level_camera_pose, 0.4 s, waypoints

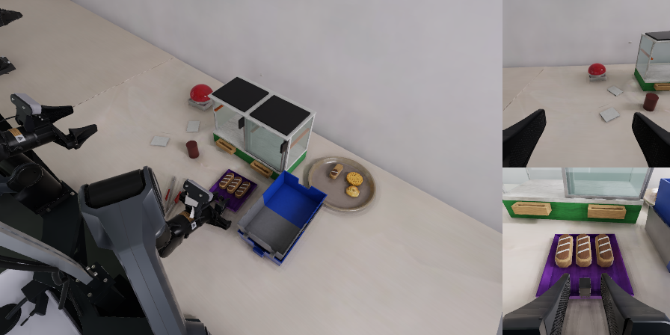R -88 673 423, 51 42 75, 83 0 -56, 34. L -463 501 567, 56 25 79, 79 10 -60, 100. Camera 698, 0 78 63, 100 0 0
R478668356551542575583500444034 L384625392556525579579510440100

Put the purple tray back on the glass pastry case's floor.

R478668356551542575583500444000 L384625392556525579579509440100
